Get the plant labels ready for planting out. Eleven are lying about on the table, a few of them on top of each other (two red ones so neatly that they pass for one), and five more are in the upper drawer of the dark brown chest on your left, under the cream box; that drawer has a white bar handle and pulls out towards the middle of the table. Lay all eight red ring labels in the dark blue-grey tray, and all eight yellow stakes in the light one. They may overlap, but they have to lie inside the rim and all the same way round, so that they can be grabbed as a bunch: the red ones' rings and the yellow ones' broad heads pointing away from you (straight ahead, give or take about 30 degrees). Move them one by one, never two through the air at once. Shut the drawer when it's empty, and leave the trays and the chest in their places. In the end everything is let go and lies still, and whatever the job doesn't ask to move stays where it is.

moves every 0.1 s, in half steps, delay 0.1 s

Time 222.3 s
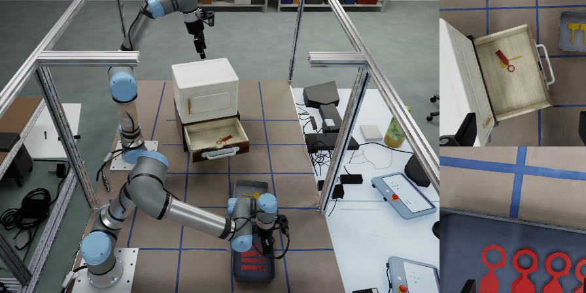C543 R543860473501600500512500401088 L478706625526597500498500400087

R550446717500478498500
R546428779500472496500
R533442733500478496500
R514430776500474496500
R504450706500482498500
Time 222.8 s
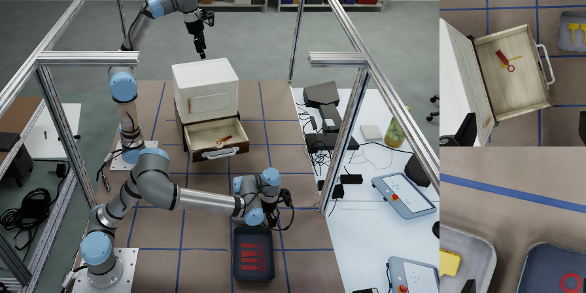C543 R550851504502600501522500403088 L478706625526597500498500400087

R483436761500476496500
R482452701500482498500
R455436763500476496500
R460452703500482498500
R427436764500476496500
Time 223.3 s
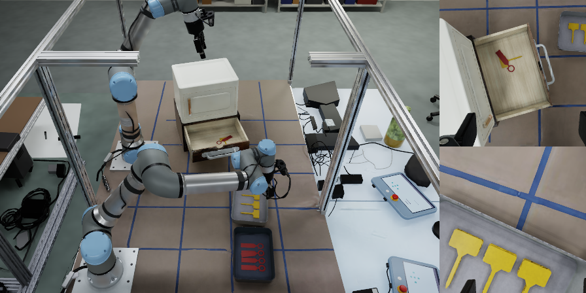C543 R549842539504600502533500406088 L478706625526597500498500400087

R438452704500482498500
R399436757502476496500
R417452696500482498500
R377438742502478496500
R399454685502482498500
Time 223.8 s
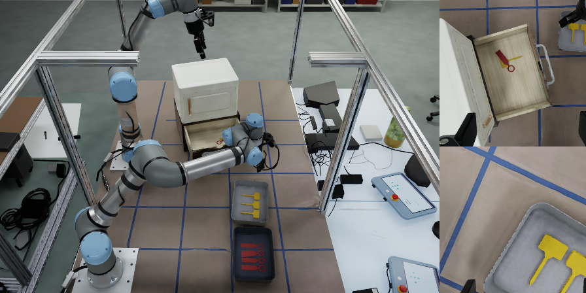C543 R538832573506600503543500410088 L478706625526597500498500400087

R360444720502478496500
R389458665502484498500
R355450690502480498500
R331446697502478498500
R360458658502482498500
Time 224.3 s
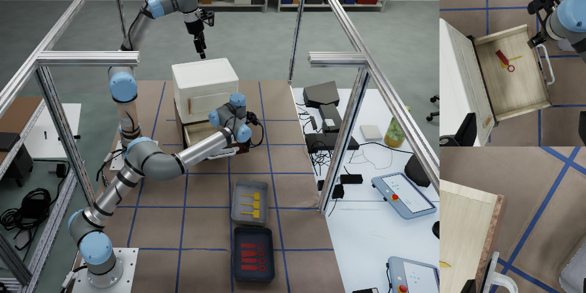C543 R520824603507600505552500415088 L478706625526597500498500400087

R350458652502482498500
R364466630502486498500
R385474603500488498500
R418484572500492498500
R449492543
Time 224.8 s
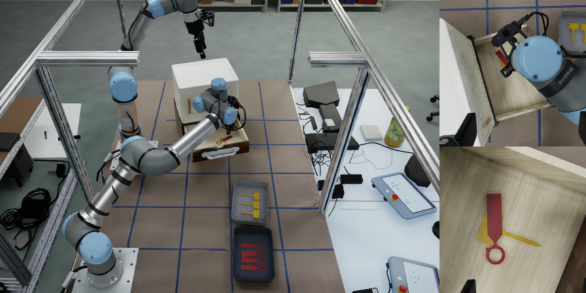C543 R500817625508599507559501419088 L478706625526597500498500400087

R473500523
R486504510
R492506504
R494506502
R496506502
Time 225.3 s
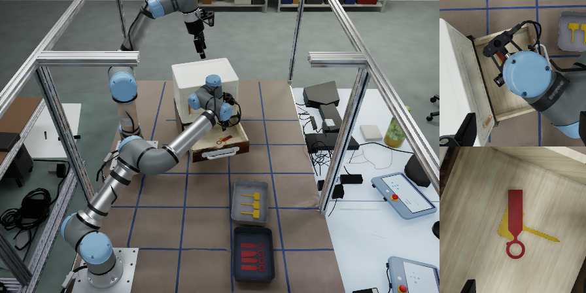C543 R495816628509599507560500420088 L478706625526597500498500400087

R496504502
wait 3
R498562506496500506500
R494674514488500514500
R490732514485500520500
R490710512487500518500
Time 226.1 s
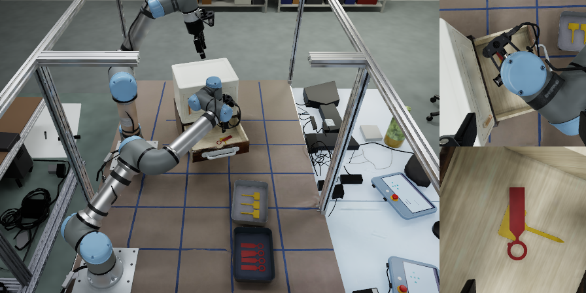C543 R495823629507600505560500420088 L478706625526597500498500400087

R492652506490500514500
R494590502494500508500
R496548500
R498526500
R498514500
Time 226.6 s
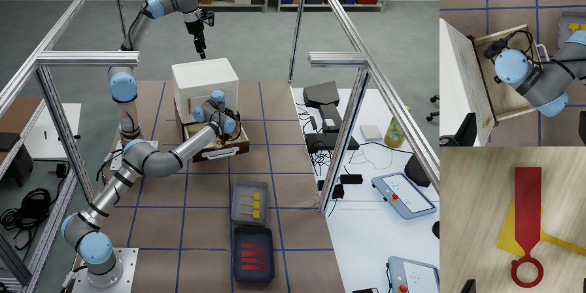C543 R494844630500600500560500420088 L478706625526597500498500400087

R500510500
R500508500
R500508500
R500506500
R500504500
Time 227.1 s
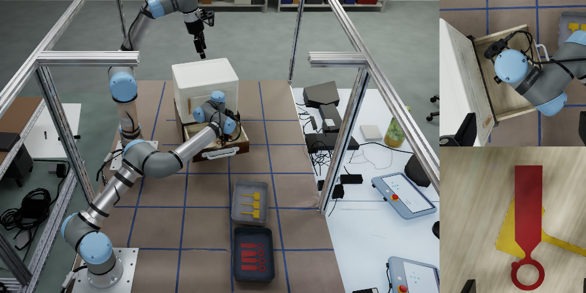C543 R493845631500600500560500420088 L478706625526597500498500400087

R500504500
R500504500
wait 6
R500500500500500500460
R500500500500500500460
R500500500500500500460
hold
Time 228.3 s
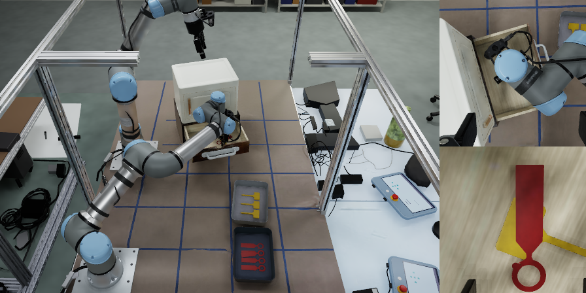C543 R493845631500600500560500420080 L478706625526597500498500400087

R500500500500500500460
R500500500500500500460
R500500500500500500460
R500500500500500500460
R500500500500500500466
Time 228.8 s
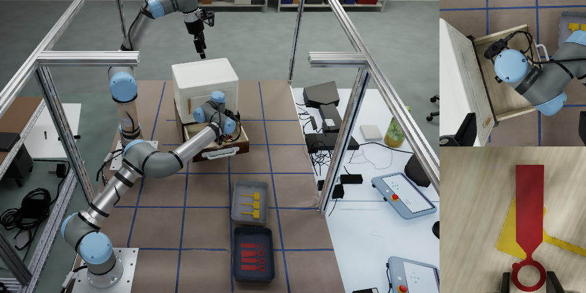C543 R493845631500600500560500420031 L478706625526597500498500400087

R500500500500500500472
R500500500500500500473
R500482492500508500472
R501436470500524500490
R500380442500544500490
R498326416500562500490
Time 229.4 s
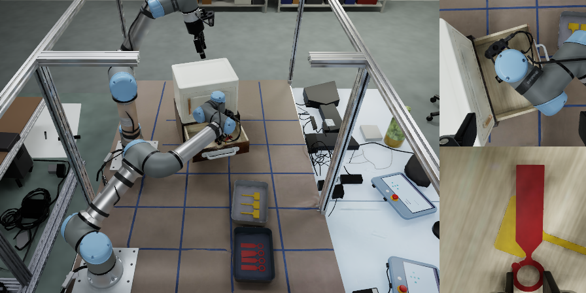C543 R493844630500600500558500418028 L478706625526597500498500400087

R491304404500568500490
R490326412500562500490
R490374434500544500490
R493420458500528500490
R497454476500514500490
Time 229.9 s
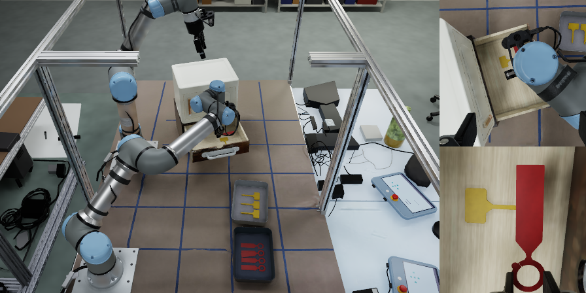C543 R493820618499600500531500405028 L478706625526597500498500400087

R498474488500508500490
R500484494
R500488496
R500490498
R500492498
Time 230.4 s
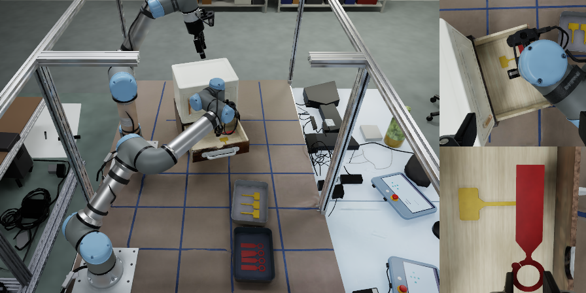C543 R492817616499600500526500404028 L478706625526597500498500400087

R500492498
R500492498
R502492498
R502492500
R502492500
R500492500
R500496500
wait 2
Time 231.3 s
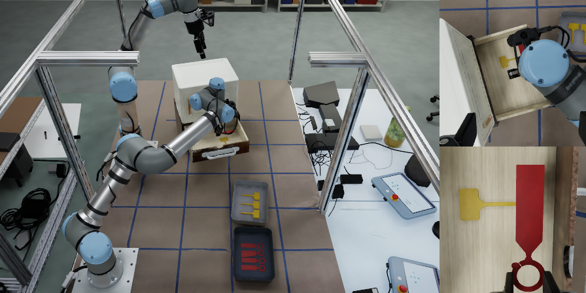C543 R492816616499600500526500403028 L478706625526597500498500400087

R502498498
R510502492500506500490
R521506481500514500490
R537510469500526500490
R553516455500538500490
R568520440500550500490
R582528424500560500490
R593534409500572500490
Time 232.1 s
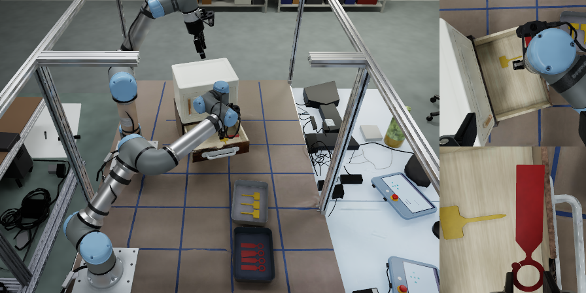C543 R498819611499600500512500401028 L478706625526597500498500400087

R603540395500580500490
R609544381500590500490
R614550367500598500490
R616554353498604500490
R616558339498610500490
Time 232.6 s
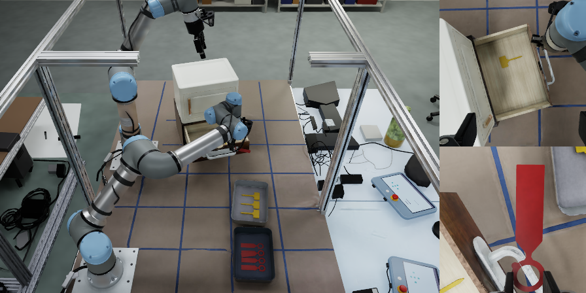C543 R513826595498600500470500405028 L478706625526597500498500400087

R613560327498616502490
R609564317498620500490
R605566309500624500490
R596566301500626500490
R588568295500628500490
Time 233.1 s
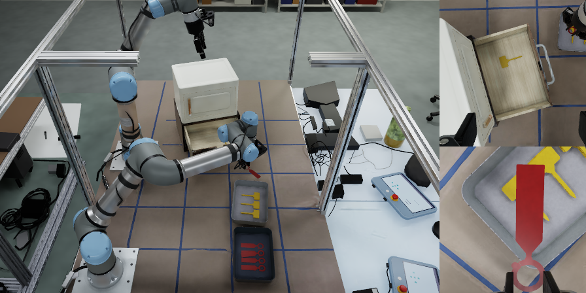C543 R530836570498600500421499439028 L478706625526597500498500400087

R578568292498628500490
R566568290498628500490
R554566290498626500490
R544566293498626500490
R534562297498622500490
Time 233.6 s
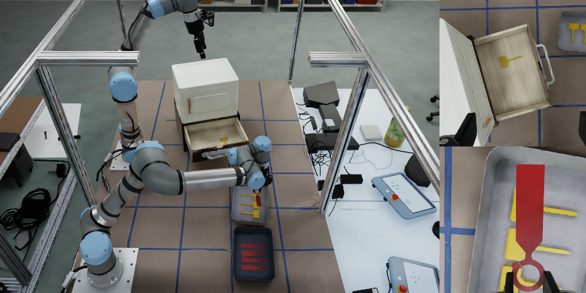C543 R542847539498600501400498501028 L478706625526597500498500400087

R524560303498618500490
R515558310498614500490
R507554320498608500490
R499550332498602498490
R494546344498596498490
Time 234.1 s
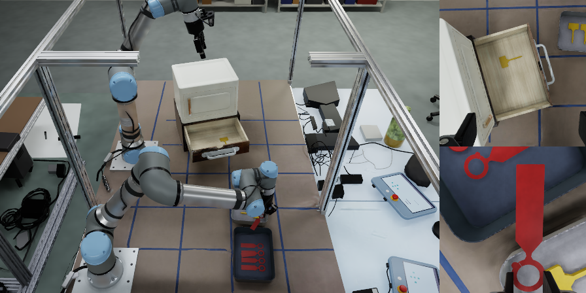C543 R545856510498600501419498558028 L478706625526597500498500400087

R490540358498586498490
R486536374500578500490
R485530392500568500490
R485524410500556500490
R488518430500544500490
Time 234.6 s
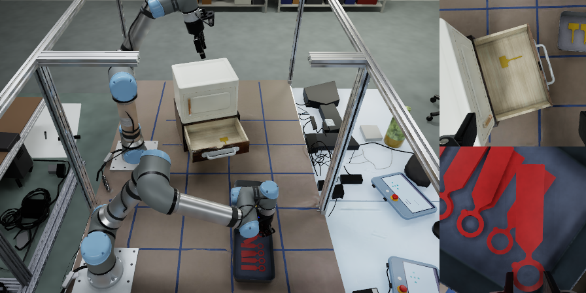C543 R544863489499600501451499587028 L478706625526597500498500400087

R491512450500532498490
R495506468500520498490
R497500482500512498490
R500498490500506500490
R500496494
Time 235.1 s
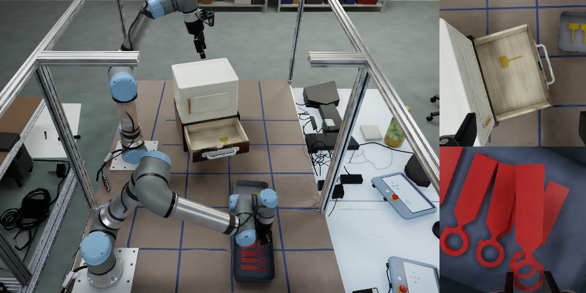C543 R542865482499600501466499594028 L478706625526597500498500400087

R500496498
R500496498
R502494500
R502494500
R502494500
R502496500
R502496500
R502496500
R502496500
R502496500
R504500500500508498490
R508510500500524498490
R510526500498544498490
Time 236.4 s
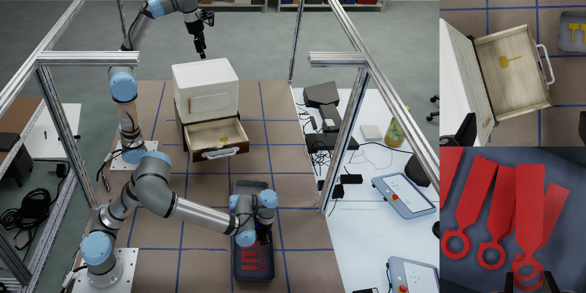C543 R542865482499600501468499595028 L478706625526597500498500400087

R512540500498562498490
R512550500498570500490
R510546500498564500490
R506534500500546500490
R504522500500528500490
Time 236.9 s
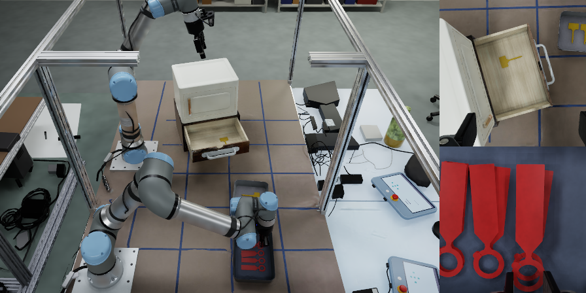C543 R544870481500600500496500600028 L478706625526597500498500400087

R502512502500514500490
R500508500500506500490
R498506502
R498506500
R498506500
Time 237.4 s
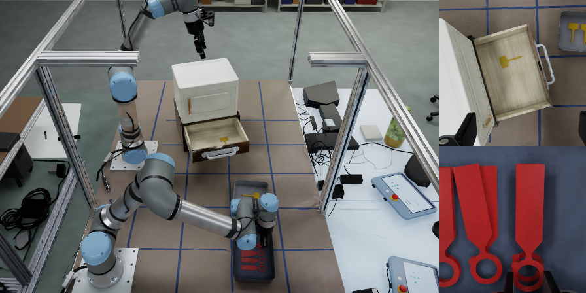C543 R545871481501600500505500600028 L478706625526597500498500400087

R496506500
R498506500
R496506500
R498504500
R498504500
R498504500
R498504500
R498504500500500502540
R498504500500500502540
R498492500500500502540
R500478500500500500540
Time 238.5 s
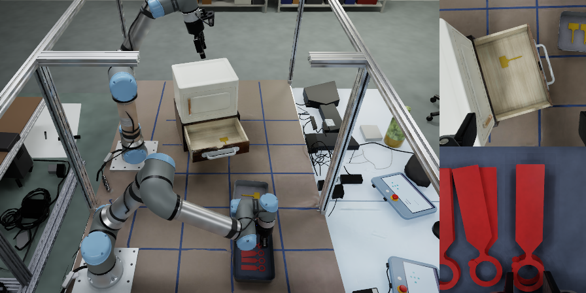C543 R544872481500600500505500600032 L478706625526597500498500400087

R500466500500500500540
R500456500500500500537
R502448500500500500523
R502446500500500500520
R502444500500500500511
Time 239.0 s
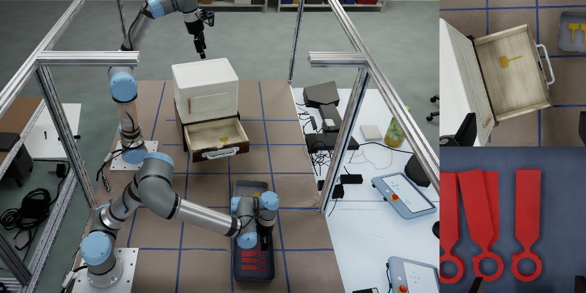C543 R544868481499600500505500600082 L478706625526597500498500400087

R502448500
R502460502
R502472502
R500484502
R500490500
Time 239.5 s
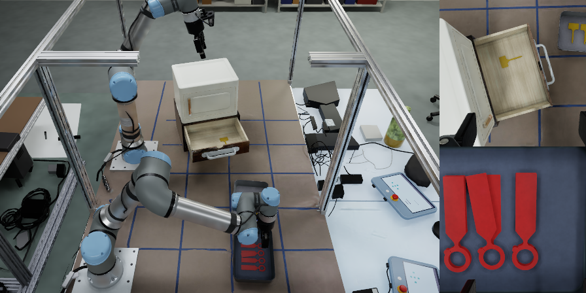C543 R544862481499600500505500600088 L478706625526597500498500400087

R500492500
R500494500
R500494500
R500496502
R500496502
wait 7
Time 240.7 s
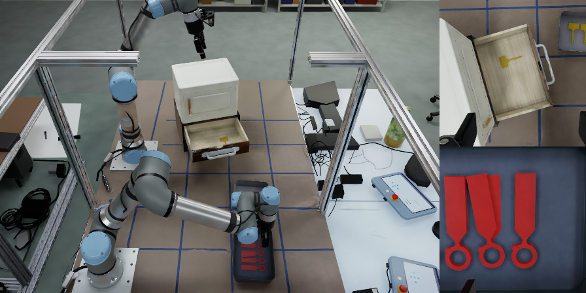C543 R544861482499600500505500600088 L478706625526597500498500400087

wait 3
R504498510500498500500
R515490538502486498500
R528476585506470498500
R542462643508448496500
R548448705512426494500
R546432767514406492500
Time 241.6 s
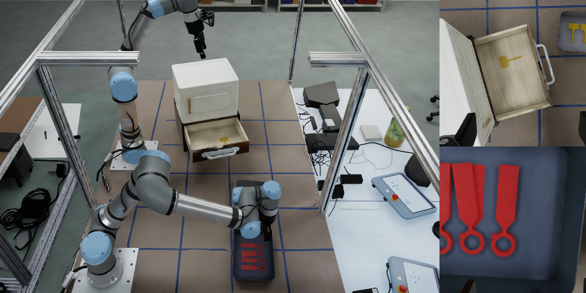C543 R547858490501600502494498600088 L478706625526597500498500400087

R532444721512422494500
R517434762514410492500
R496422798516398492500
R491438744512418494500
R464424789514402492500
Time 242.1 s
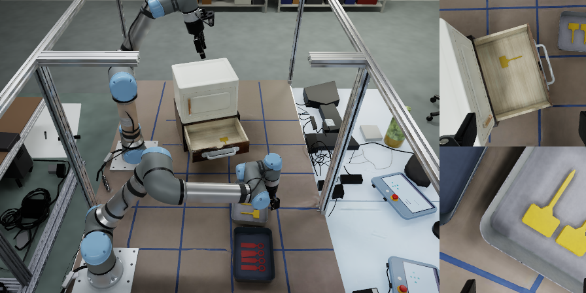C543 R552847528502599510450492586088 L478706625526597500498500400087

R466446713510428494500
R437432758514412490500
R447450696510434492500
R415436744514416490500
R429452686510436492500
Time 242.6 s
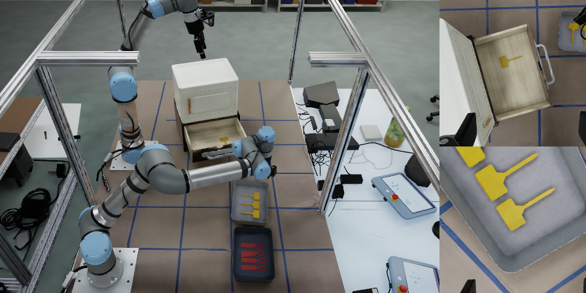C543 R546837565501598517418491557088 L478706625526597500498500400087

R396438729514418490500
R363430754516408490500
R382444707514424492500
R356438718514418490500
R342440709516418490500
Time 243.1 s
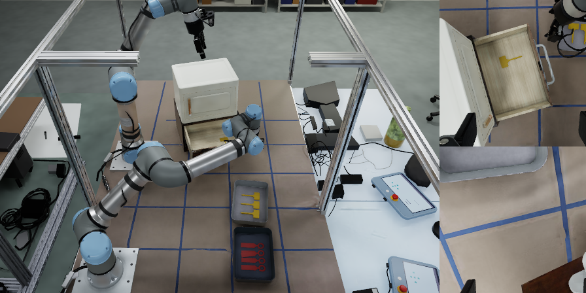C543 R531827599498597524402493518088 L478706625526597500498500400087

R372454660512436492500
R368456652512436492500
R380464627510446492500
R401472601508456494500
R428482570506470496500
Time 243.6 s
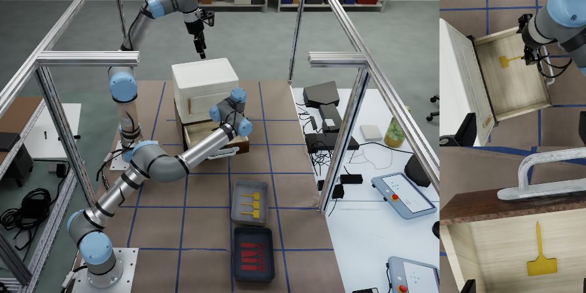C543 R511818624493595529401498483088 L478706625526597500498500400087

R457492541504482498500
R477498521502490500500
R488504510
R494506504
R498506502
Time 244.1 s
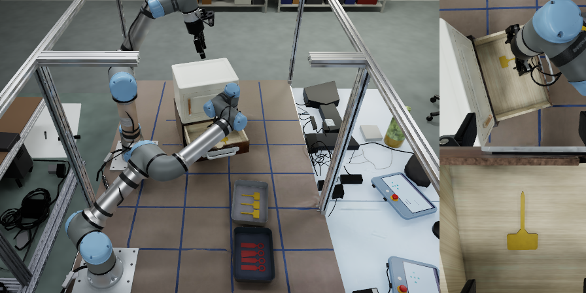C543 R504816631492595530404500473088 L478706625526597500498500400087

R500506502
R500506502
R500506502
R500508500
R500508500
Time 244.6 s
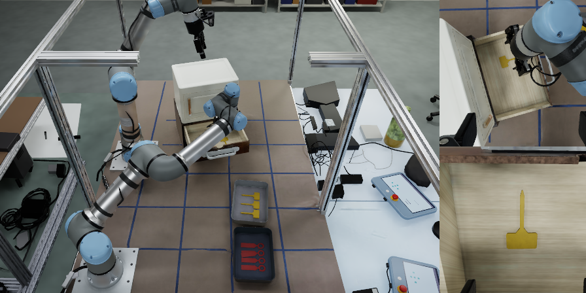C543 R504816631491595530404500473088 L478706625526597500498500400087

R500508500
R500506500
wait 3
R500534512
R497604538
R490672560
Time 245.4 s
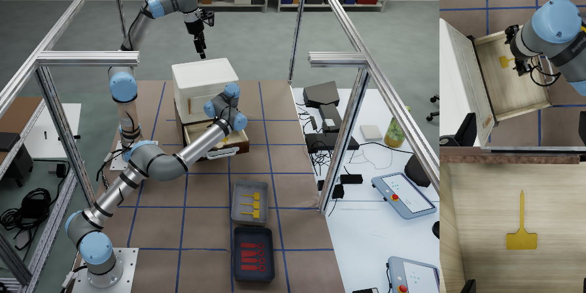C543 R504817631491595530404500473088 L478706625526597500498500400087

R484694562
R485658548
R487608530
R492564516
R496536506
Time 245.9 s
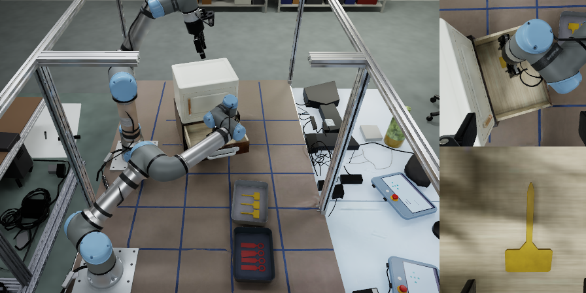C543 R502839639491595530404500473088 L478706625526597500498500400087

R498520502
R500514500
R500510500
R500508500
R500508500
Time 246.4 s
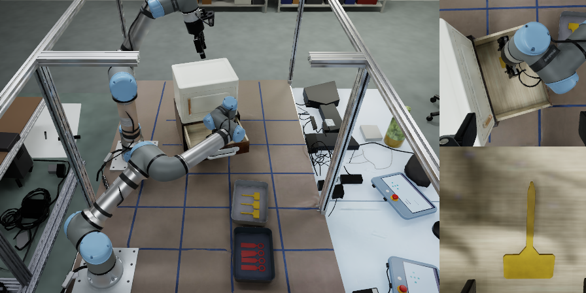C543 R502841640491595530404500473088 L478706625526597500498500400087

R500506500
R500506500
R500506500
R500504500
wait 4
R500510500
R496522504
R496528506
R496528506
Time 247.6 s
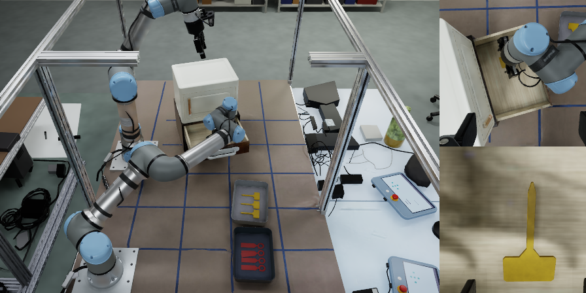C543 R502843640491595530404500473088 L478706625526597500498500400087

R496520504
R498514502
R498508500
R498504500
hold
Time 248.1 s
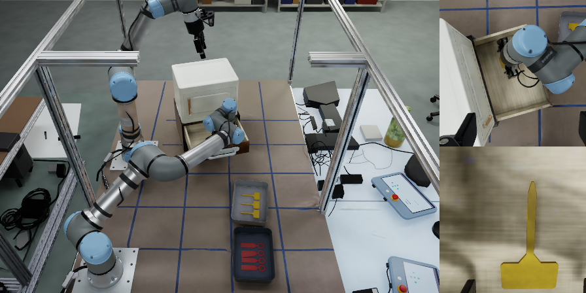C543 R502845640491595530404500473088 L478706625526597500498500400087

hold
hold
hold
R500502500500500500460
R500500500500500500460
R500500500500500498460
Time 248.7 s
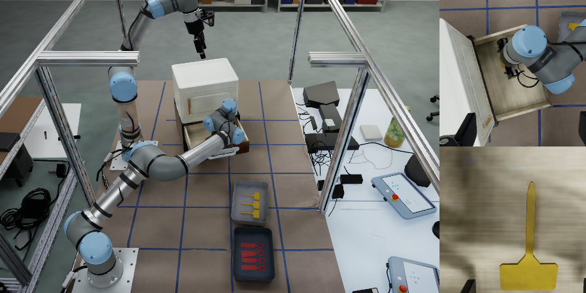C543 R501846640491595530404500473087 L478706625526597500498500400087

hold
R500500500500500500460
R500496500500500500460
R500500498500500500460
R500500498500500500460
